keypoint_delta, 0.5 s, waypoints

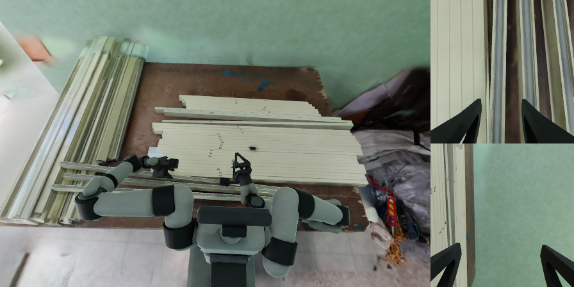R 100 927 499, -30 0 96, 2 -100 1, 74. L -217 1065 488, 51 86 -4, -9 1 -100, 39. Camera 1185, 0 85 53, 100 0 0

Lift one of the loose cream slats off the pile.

R480514500489444513496441466 L473511507516489502515491487
